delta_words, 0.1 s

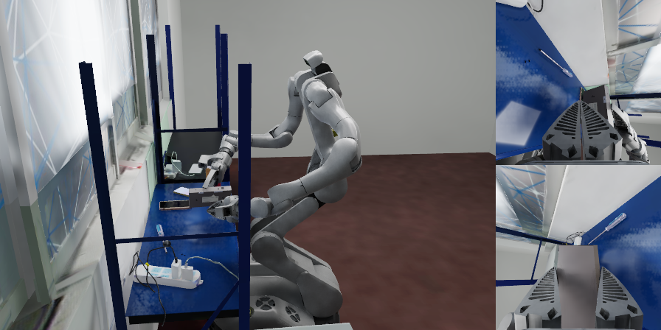R -183 758 1711, -29 42 -86, -10 88 47, 103. L -152 781 1599, -67 36 65, -13 -92 37, 0. Base. Camera 931, 0 34 94, 100 0 0

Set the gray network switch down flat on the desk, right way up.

R left 1 down 14 near 7 tipaway 8 ccw 1 tipleft 2 close 23 L down 24 near 16 tipnear 7 ccw 4 tipright 2 B500500500
